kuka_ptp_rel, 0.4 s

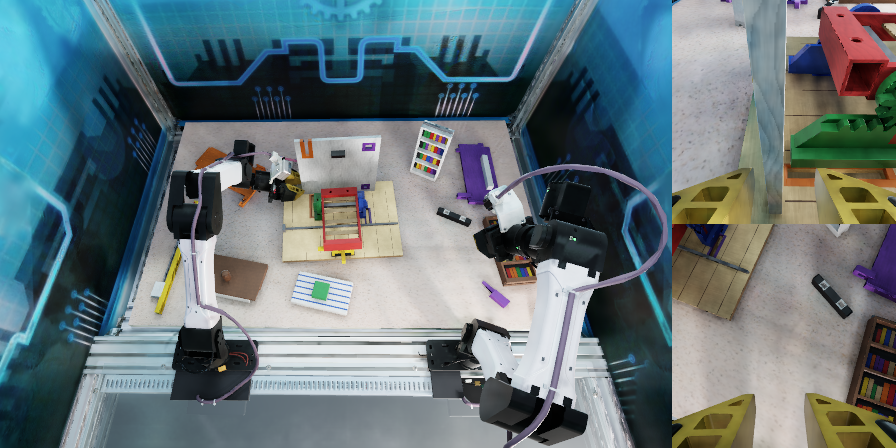R joints -20 54 68 -78 -24 -39, 199 -304 254, 53 25 -81, 43 -90 0, 22. L joints -3 137 94 -29 70 70, 462 119 53, 4 -94 -33, -100 -5 3, 29. Camera -152 -7 942, 48 2 -88, 0 -100 -2

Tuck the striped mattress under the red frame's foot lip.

R: GRIP(22.9)
L: PTP_REL {A1 4.00, A2 2.49, A3 8.27, A4 -18.98, A5 -0.45, A6 14.48}
L: GRIP(29.7)
